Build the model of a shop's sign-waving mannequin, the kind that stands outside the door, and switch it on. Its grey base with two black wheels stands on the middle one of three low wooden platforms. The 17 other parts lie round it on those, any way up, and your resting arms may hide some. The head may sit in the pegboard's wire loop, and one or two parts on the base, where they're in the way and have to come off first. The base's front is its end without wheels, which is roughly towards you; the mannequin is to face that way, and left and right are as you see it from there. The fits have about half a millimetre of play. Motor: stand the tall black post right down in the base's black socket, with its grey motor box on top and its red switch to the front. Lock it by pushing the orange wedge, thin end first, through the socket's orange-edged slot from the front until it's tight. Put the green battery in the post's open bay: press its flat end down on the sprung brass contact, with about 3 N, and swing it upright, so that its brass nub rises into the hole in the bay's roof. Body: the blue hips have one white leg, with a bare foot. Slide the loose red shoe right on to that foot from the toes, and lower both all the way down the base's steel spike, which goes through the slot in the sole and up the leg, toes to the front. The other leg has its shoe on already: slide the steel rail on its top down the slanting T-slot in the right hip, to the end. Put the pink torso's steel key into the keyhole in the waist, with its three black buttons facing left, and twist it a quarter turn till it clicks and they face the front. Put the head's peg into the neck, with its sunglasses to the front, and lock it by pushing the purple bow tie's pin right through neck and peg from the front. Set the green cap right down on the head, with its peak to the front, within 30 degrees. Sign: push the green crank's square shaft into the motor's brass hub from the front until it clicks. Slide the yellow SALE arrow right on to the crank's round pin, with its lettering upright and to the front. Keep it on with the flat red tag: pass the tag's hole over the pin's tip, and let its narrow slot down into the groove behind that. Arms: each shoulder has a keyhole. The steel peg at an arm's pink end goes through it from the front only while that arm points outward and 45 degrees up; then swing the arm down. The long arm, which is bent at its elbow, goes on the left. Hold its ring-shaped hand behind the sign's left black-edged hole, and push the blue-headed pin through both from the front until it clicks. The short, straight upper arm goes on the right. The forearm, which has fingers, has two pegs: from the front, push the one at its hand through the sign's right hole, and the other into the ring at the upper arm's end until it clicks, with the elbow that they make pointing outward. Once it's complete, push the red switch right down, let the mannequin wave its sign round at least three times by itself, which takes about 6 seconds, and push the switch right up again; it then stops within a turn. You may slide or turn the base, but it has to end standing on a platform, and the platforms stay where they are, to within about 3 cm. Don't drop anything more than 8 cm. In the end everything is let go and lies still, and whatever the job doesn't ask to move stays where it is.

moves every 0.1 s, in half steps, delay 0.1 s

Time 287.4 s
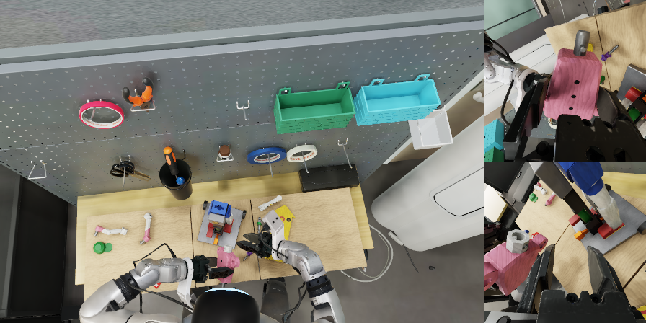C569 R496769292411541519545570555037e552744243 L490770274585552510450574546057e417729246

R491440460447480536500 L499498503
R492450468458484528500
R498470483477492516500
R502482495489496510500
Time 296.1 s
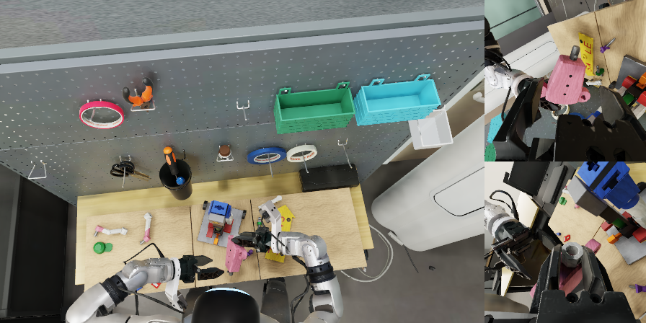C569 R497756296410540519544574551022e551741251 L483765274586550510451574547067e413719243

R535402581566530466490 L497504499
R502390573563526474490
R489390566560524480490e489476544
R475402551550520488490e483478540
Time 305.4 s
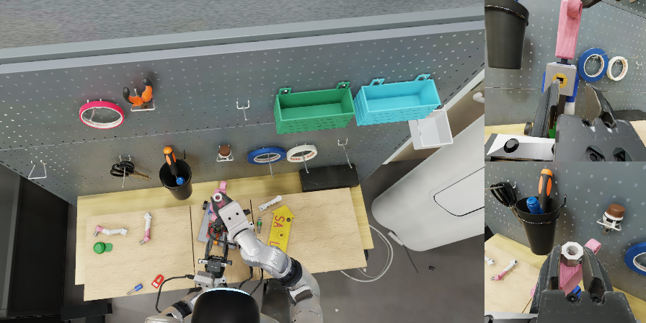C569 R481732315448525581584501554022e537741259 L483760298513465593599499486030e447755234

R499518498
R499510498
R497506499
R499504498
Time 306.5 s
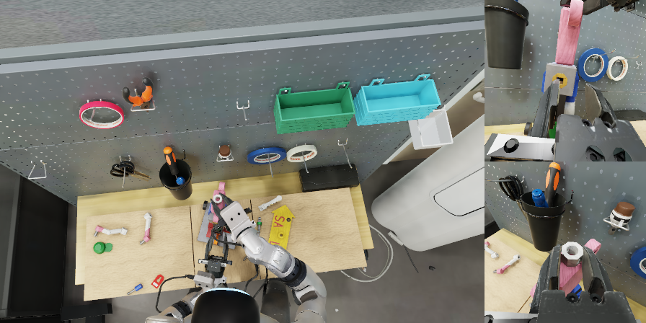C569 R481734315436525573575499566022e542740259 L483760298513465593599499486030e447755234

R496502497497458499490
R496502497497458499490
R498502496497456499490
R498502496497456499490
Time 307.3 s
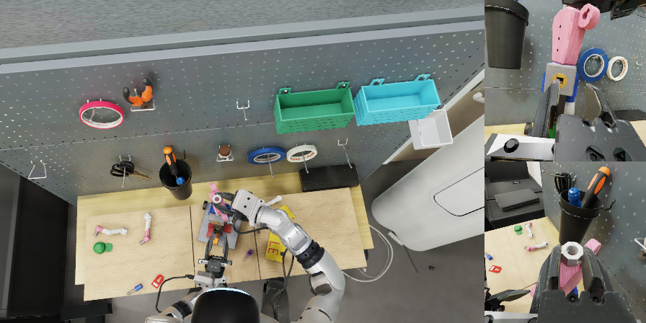C569 R480734314409526532533499595022e549730264 L483760298513465593599499486030e447755234

R501502497497472499490
R502502499498488501490
hold
hold
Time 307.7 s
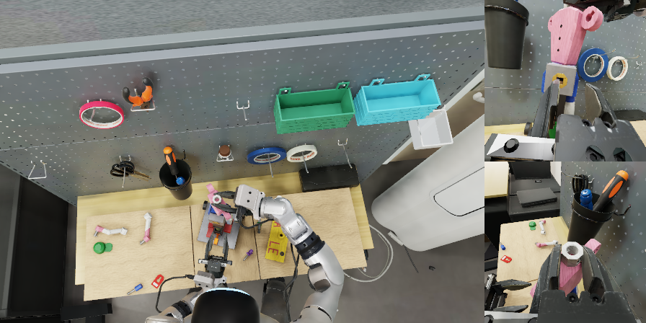C569 R480734314406526520521498598022e548728267 L483760298513465593599499486030e447755234

hold
hold
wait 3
R503502501497500499514
R501500502500500500513
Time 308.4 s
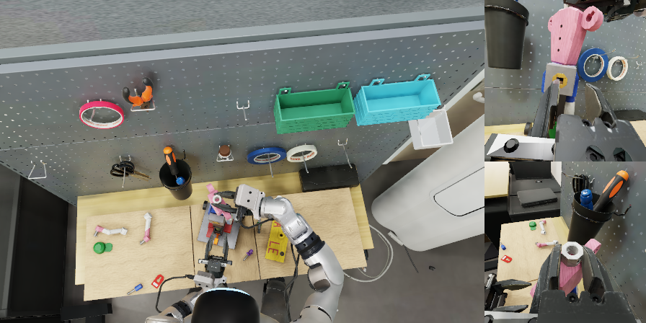C569 R480734314406526520521499598023e549728267 L483760298513465593599499486030e447755234

R511496499500500500511
R520494499
R519492497
R518490495
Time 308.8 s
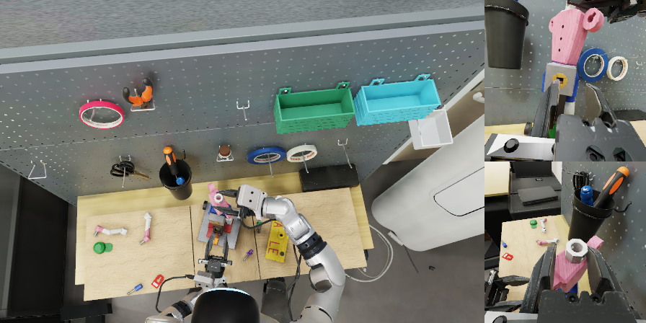C569 R482734313406527520520500598033e550728266 L483760298513465593599499486030e447755234

R516488496
R519486497
R517484498
R517482498505500504500
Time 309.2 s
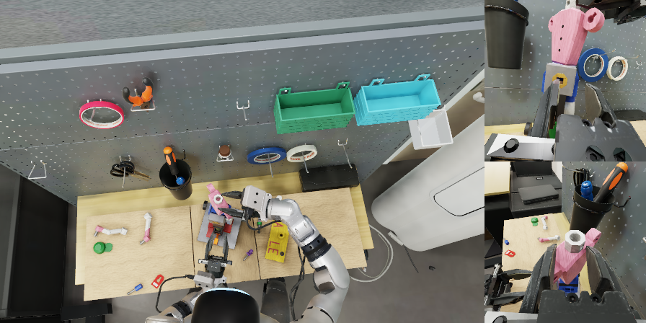C569 R485734312406528520521500598033e552727265 L483760298513465593599499486030e447755234

R515480499505500504500
R509480500505500504500
R504482500505500504500
R501484502505500504500
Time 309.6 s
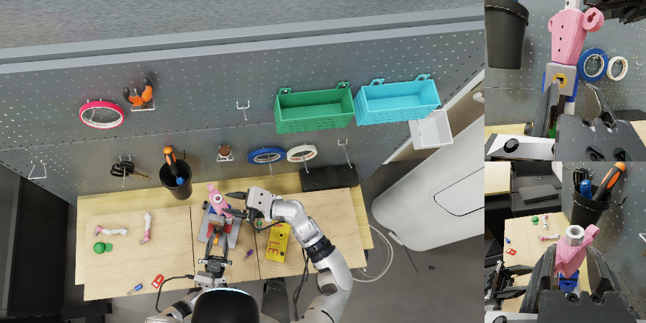C569 R487734312406528520520500598034e553727264 L483760298513465593599499486030e447755234

R501486502505500504500
R502486504505500504500
R502484504505500504500
R502486504
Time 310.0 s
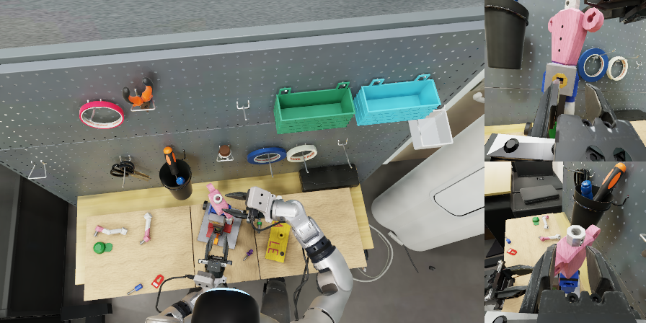C569 R487734312406527519520500598034e553727264 L483760298513465593599499486030e447755234

R500486504
R500486504505502504500
R500486504505502504500
R499484503506502503500
R499484503506500503500
R501486502
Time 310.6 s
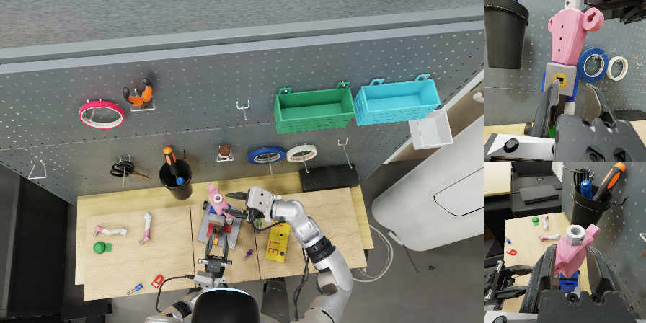C569 R487734311406527519520500598034e553727264 L483760298513465593599499486030e447755234

R502486504
R502486504
R502486504
R508484498507512510500
R513482491509522518500
R515478477512534523500
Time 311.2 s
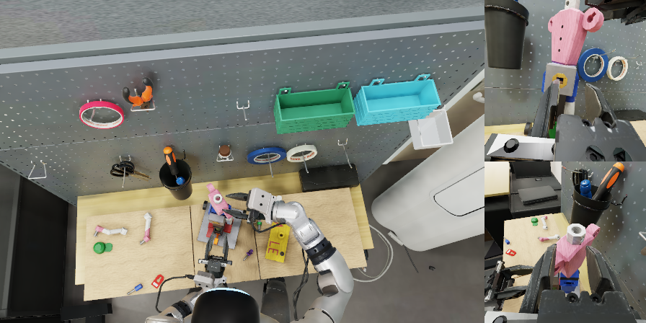C569 R488735310406524525526501597034e555730260 L483760298513465593599499486030e447755234

R510472468516538526500
R508474462514536522505
R505472461513534520505
R507476474513532516505
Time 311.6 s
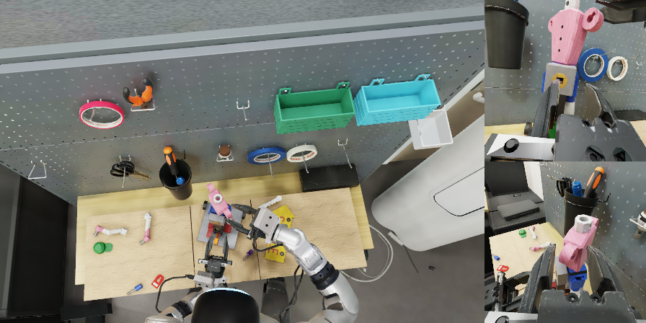C569 R490735304412513546547502588038e558737249 L483760298513465593599499486030e447755234

R507480483512530514500
R504486500510530511500
R504496507509528509500
R498506514508528507500
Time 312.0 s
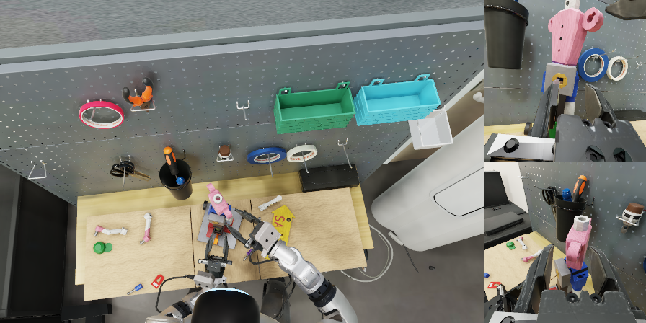C569 R491734303421506561562503579040e557741242 L483760298513465593599499486030e447755234

R498514517508528507500
R497508513506518503500
R497510511505516502500
R493508508505516502500
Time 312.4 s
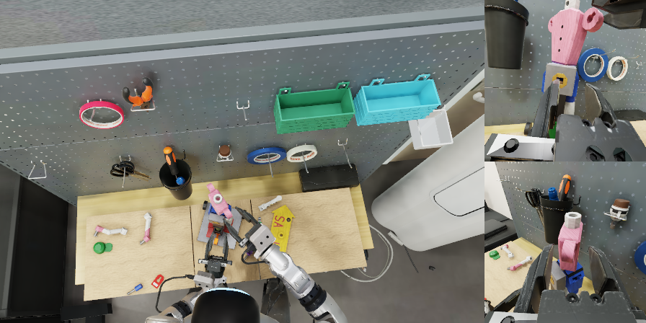C569 R491737305430504571571503570040e552745240 L483760298513465593599499486030e447755234

R491508509506518503500
R492508506505516502500
R495504503505510502500
R491502500505510502500
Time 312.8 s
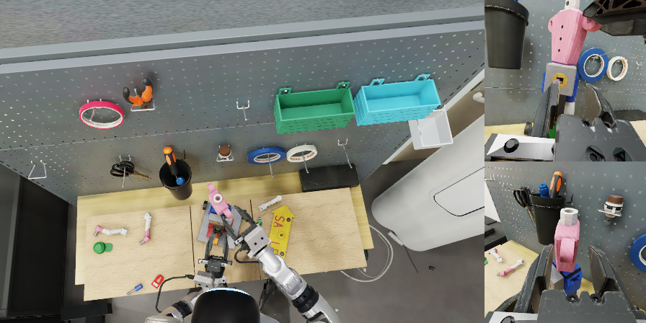C569 R489739307437502577577503563040e549747239 L483760298513465593599499486030e447755234

R489502501506512503500
R487502500506512503500
R492500497504508503500
R495496496
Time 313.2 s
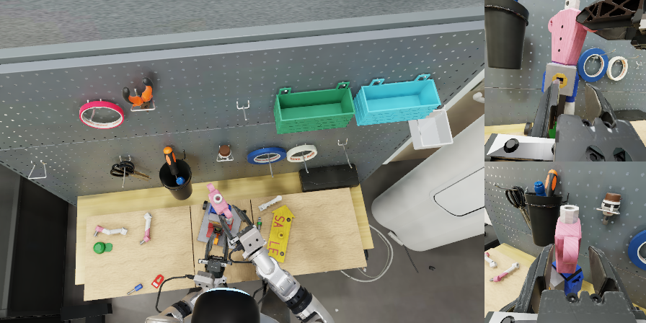C569 R488741308442501581581502558040e546748239 L483760298513465593599499486030e447755234

R497494495
R495494494
R495492494
R496492493
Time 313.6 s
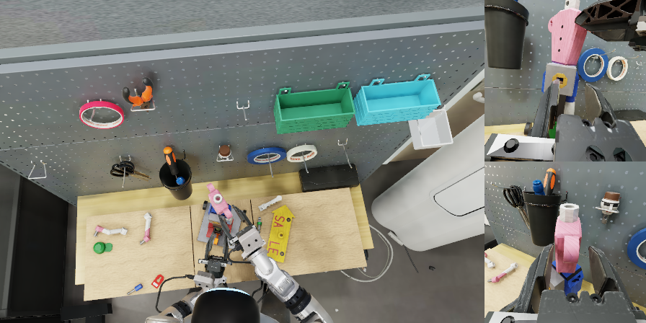C569 R488741308442501582582502558040e546748239 L483760298513465593599499486030e447755234

R497494495
R497492495
R497492495
R497492495
R497492495
R497492495
R497492495
R497492495
R497492495
R497492495
R497492495
R498494496
R499498498
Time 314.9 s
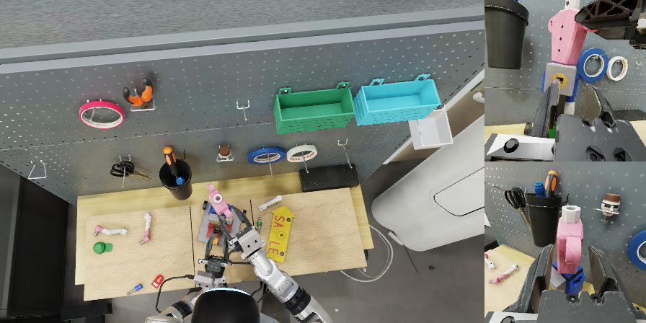C569 R487740307442499581581503558040e546748239 L483760298513465593599499486030e447755234

hold
hold
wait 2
R494500510
R487500518
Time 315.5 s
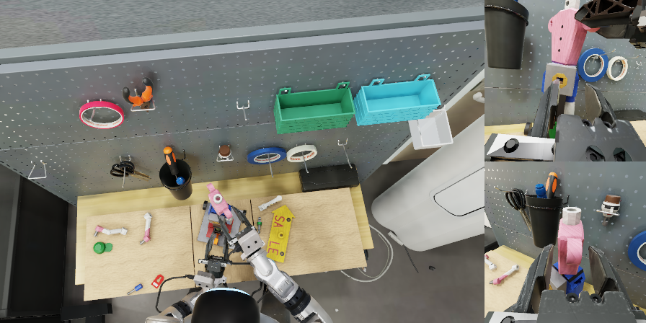C569 R487740307442499581581503558040e545748239 L483760298513465593599499486030e447755234

R484500522
R488504520
R492504515
R492502515499502498500
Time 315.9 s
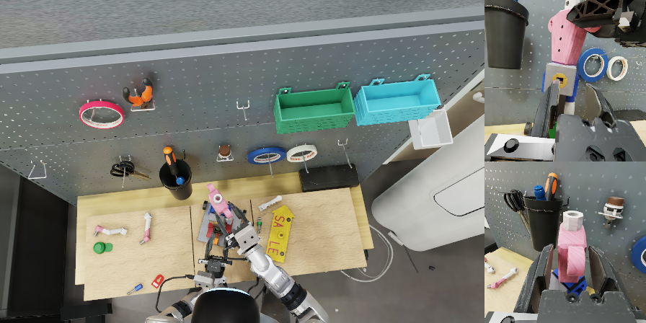C569 R485740310442499582582503558040e543749242 L483760298513465593599499486030e447755234

R492500515
R490500516
R494500514
R496498509
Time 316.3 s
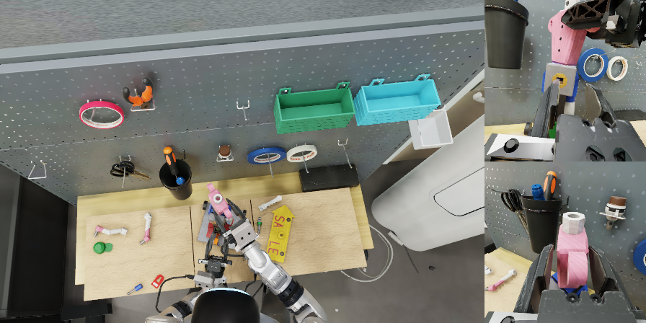C569 R483741312443500582582502557040e542749243 L483760298513465593599499486030e447755234

R498498505
R500498504
R500498504
R499496503
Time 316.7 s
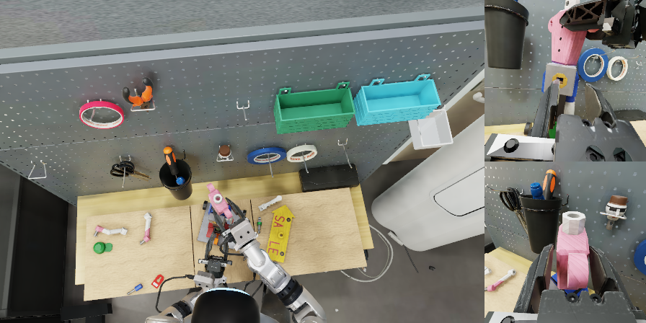C569 R483741313443500582582502557040e541749244 L483760298513465593599499486030e447755234

R499494503
R499494503
R499494503
R499494503
R499494503
R499494503
R499496503
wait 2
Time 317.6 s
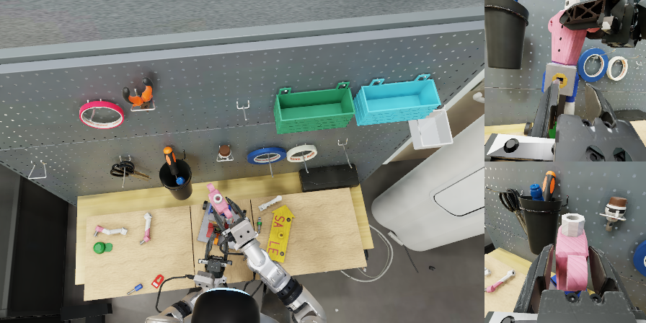C569 R483740313443500582582502557040e541748244 L483760298513465593599499486030e447755234

hold
R500500500500500500460
R500500500500500500460
R500500500500500500471
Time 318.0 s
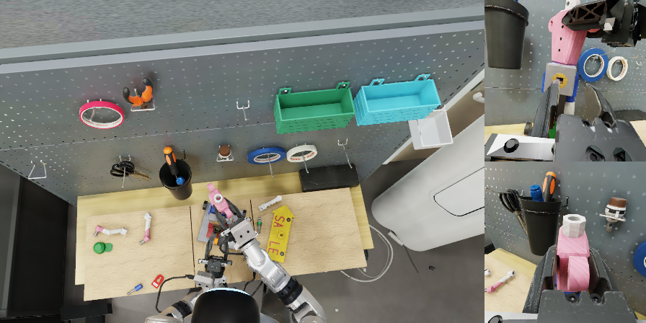C569 R483740313443499582582502557030e542748244 L483760298513465593599499486030e447755234

R500500500500500500471
R500500500500500500471
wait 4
R500500500502484499490
R499502498502470499490
R500500500502460499490
R502502499500458500490
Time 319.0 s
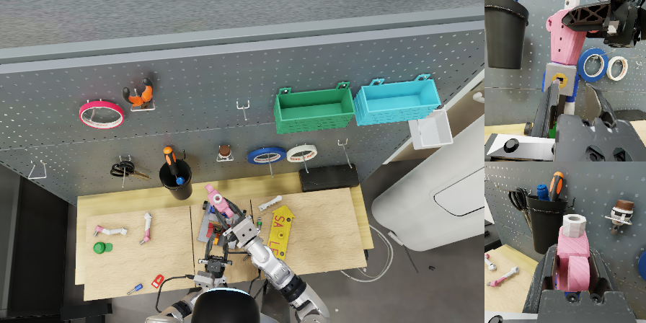C569 R483740313432499573573499568030e544746247 L483760298513465593599499486030e447755234

R502502499497456499490
R503502501498456501490
R504502500496456502490
R505502502496456502490
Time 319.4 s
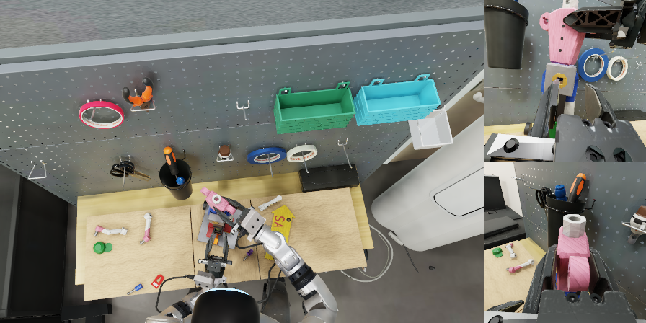C569 R483740313415500552552498585030e547742252 L483760298513465593599499486030e447755234

R505502502496456502490
R505502502496456502490
R507502501496458502490
R507502501496458502490
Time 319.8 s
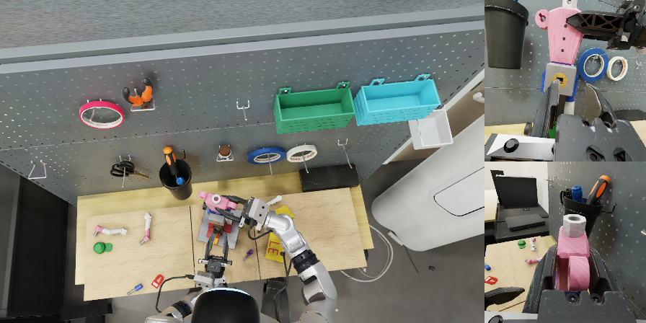C569 R482740313404500526526498596030e546738259 L483760298513465593599499486030e447755234

R507502501496474502490
R508502503496488502490
R504500500
hold
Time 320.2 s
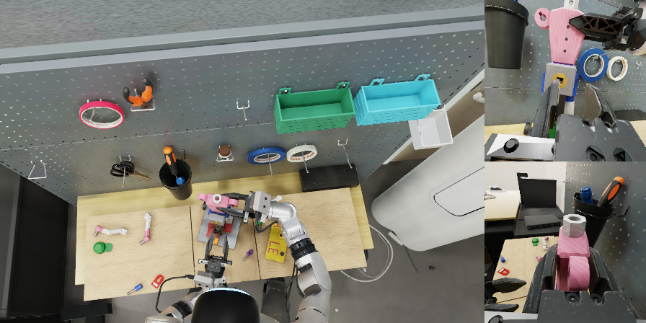C569 R483740314401500516516499599030e543736263 L483760298513465593599499486030e447755234

hold
hold
hold
hold
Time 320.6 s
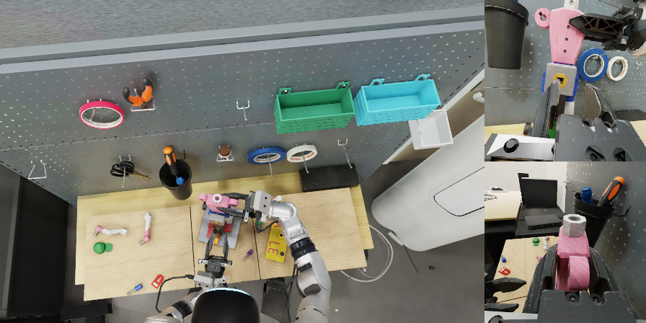C569 R483740314401499515515499599030e543736263 L483760298513465593599499486030e447755234

hold
hold
R502500499500500500514
R500500500500500500512
